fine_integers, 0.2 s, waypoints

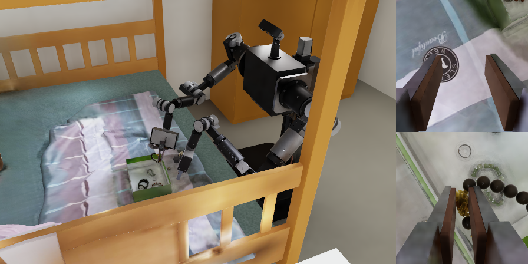R 639 -4 105, 30 20 -93, 84 -52 16, 8. L 611 262 200, 32 -9 -94, -49 -87 -8, 30. Camera 959 1473 1308, -28 -78 -56, -94 34 0
63920,-393,10534,-26553,-15282,-5706,836,61051,26152,19980,29868,-7979,5269,3005

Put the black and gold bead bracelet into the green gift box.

67841,-876,5849,-26405,-15157,-7587,0,61059,26121,19945,29857,-7972,5269,2871
